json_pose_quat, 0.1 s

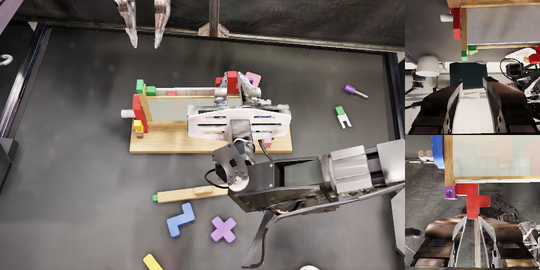R 168 -52 208, 94 13 -33, -13 99 2, 16. L 209 98 237, -77 -9 -64, 9 -100 3, 27. Camera -168 -42 699, 42 5 -90, 11 -99 -1
{"right": {"position": [0.168, -0.052, 0.208], "rotation": [0.578, -0.050, 0.813, 0.046], "gripper": 0.016}, "left": {"position": [0.209, 0.098, 0.237], "rotation": [0.033, 0.904, 0.032, -0.425], "gripper": 0.027}}

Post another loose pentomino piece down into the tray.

{"right": {"position": [0.169, -0.052, 0.202], "rotation": [0.578, -0.050, 0.814, 0.045], "gripper": 0.000}, "left": {"rotation": [0.032, 0.904, 0.032, -0.425], "gripper": 0.028}}
